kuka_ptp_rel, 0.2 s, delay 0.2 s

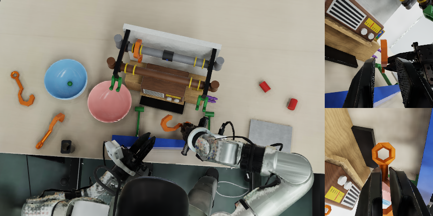R joints -97 -65 92 -40 -101 -44 17, 257 -42 86, 44 39 -80, -90 21 -39, 9. L joints 0 56 -66 -32 -53 -47 15, 207 48 117, 85 -52 9, -44 -60 67, 24. Camera 77 -5 940, 26 3 -97, 13 -99 0

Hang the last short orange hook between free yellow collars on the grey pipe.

R: PTP_REL {A1 -0.18, A2 0.24, A3 0.04, A4 -0.03, A5 0.13, A6 -0.14, A7 0.13}
R: GRIP(0.0)
L: GRIP(23.6)
